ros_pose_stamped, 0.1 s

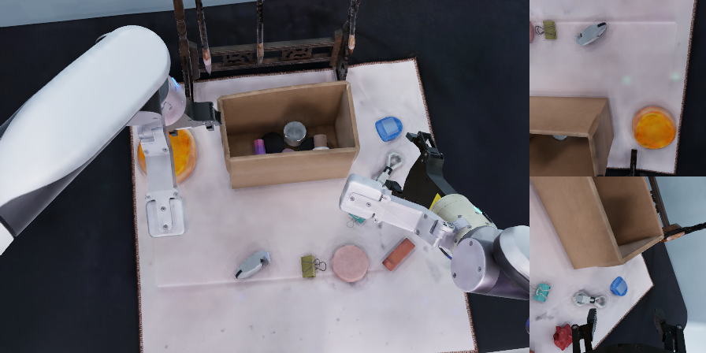R 501 -164 133, 75 19 -64, 66 -33 67, 69. L 554 134 175, 23 -14 -96, -4 99 -15, 44. Camera 170 48 999, 35 -1 -94, -4 -100 0
right_pose: {position: {x: 0.5010, y: -0.1640, z: 0.1333}, orientation: {x: 0.717, y: 0.552, z: 0.390, w: 0.170}}
right_gripper: {position: 0.0694}
left_pose: {position: {x: 0.5544, y: 0.1342, z: 0.1751}, orientation: {x: -0.031, y: 0.990, z: -0.072, w: 0.113}}
left_gripper: {position: 0.0440}

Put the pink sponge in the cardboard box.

right_pose: {position: {x: 0.4950, y: -0.1577, z: 0.1339}, orientation: {x: 0.706, y: 0.580, z: 0.366, w: 0.177}}
left_pose: {position: {x: 0.5496, y: 0.1621, z: 0.1799}, orientation: {x: -0.029, y: 0.991, z: -0.062, w: 0.115}}
left_gripper: {position: 0.0437}
